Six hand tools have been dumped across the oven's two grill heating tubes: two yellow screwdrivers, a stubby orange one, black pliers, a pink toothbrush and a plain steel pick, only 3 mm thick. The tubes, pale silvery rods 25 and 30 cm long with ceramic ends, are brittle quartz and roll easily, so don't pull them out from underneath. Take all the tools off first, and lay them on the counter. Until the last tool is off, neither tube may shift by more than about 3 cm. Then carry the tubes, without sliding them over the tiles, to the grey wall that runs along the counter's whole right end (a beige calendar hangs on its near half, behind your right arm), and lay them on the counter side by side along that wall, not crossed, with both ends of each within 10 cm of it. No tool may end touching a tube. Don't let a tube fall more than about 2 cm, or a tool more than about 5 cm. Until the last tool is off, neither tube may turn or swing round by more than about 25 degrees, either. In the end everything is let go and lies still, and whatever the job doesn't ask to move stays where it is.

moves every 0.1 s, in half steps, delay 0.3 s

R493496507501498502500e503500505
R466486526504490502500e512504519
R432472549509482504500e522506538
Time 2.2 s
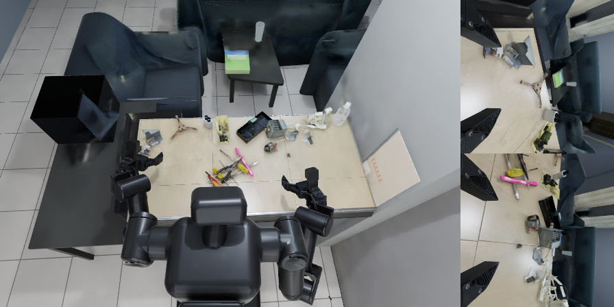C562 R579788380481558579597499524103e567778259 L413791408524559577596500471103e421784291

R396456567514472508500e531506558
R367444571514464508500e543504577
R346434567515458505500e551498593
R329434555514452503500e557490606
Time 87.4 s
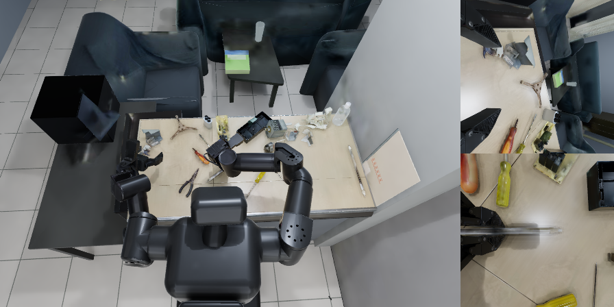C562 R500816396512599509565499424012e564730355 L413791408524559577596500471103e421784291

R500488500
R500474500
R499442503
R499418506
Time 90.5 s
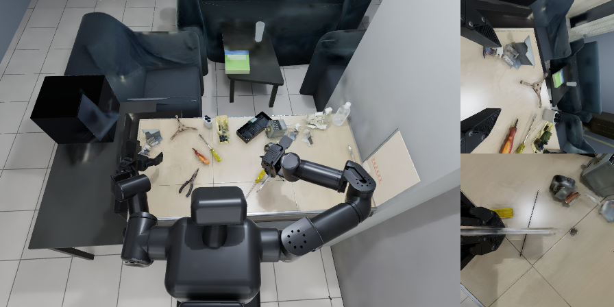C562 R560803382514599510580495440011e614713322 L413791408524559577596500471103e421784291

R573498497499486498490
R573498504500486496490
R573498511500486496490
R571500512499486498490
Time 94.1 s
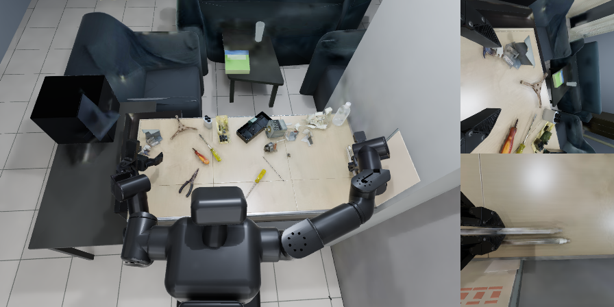C562 R665811395518597517598481506011e614712323 L413791408524559577596500471103e421784291

R500514500
R500512500
R500508500500500500514
hold
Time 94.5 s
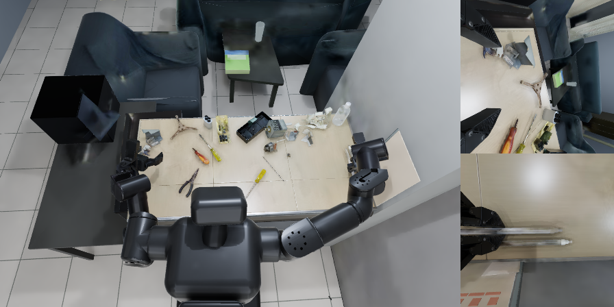C562 R665813395518597516598481506011e613713324 L413791408524559577596500471103e421784291

R498502501500500500507
hold
hold
hold
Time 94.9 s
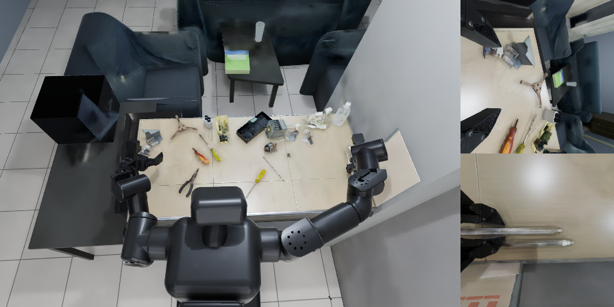C562 R665814395518597516598481506021e613714324 L413791408524559577596500471103e421784291

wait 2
R497480499
R494460499
R488436503
R480424503
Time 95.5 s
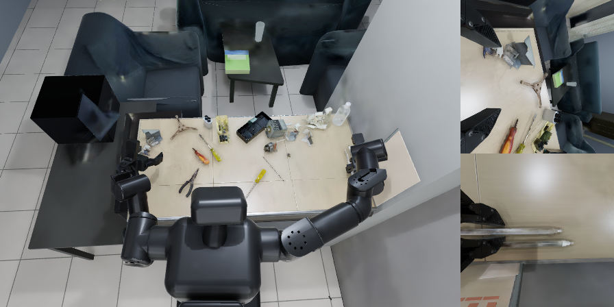C562 R665814395518597516598481506020e614713323 L413791408524559577596500471103e421784291

R472418504502500499540
R466420502502500499540
R461426505503498501540
R459430507503498501540
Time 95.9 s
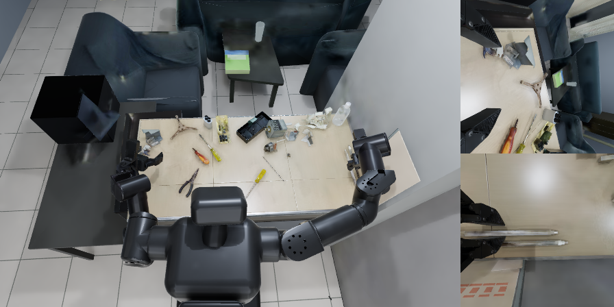C562 R662803394518597515598481506024e616708320 L413791408524559577596500471103e421784291

R476456503503500501540
R492482505503500501533
R502498499500500500519
R502498499500500500508
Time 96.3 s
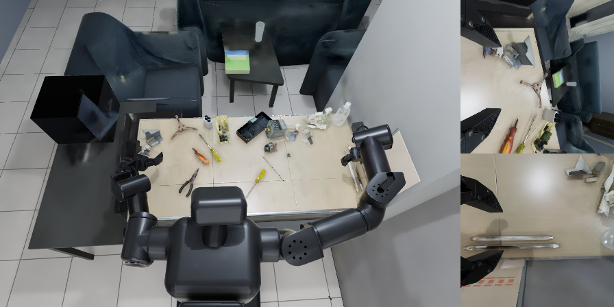C562 R654790394519597515598480506077e617703316 L413791408524559577596500471103e421784291

hold
hold
hold
hold
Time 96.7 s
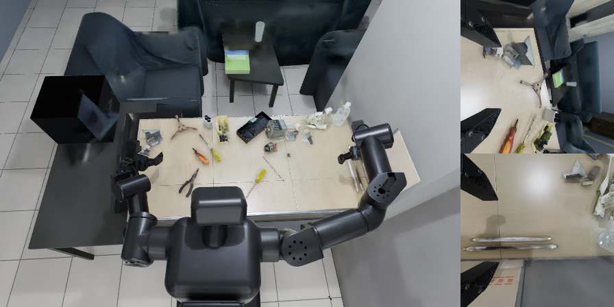C562 R654788394518597516598480506103e618702315 L413791408524559577596500471103e421784291

hold
hold
hold
hold
